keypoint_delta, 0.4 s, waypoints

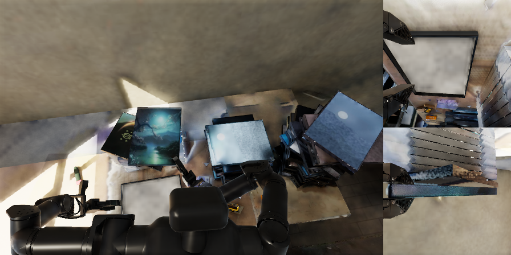R -84 1085 414, -59 2 80, -1 -100 2, 21. L -385 1240 203, 73 67 13, 65 -75 12, 75. Camera 1349, 1 88 48, 100 -1 0

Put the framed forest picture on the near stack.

R560472483520475515520517513 L500501500504497500498503499
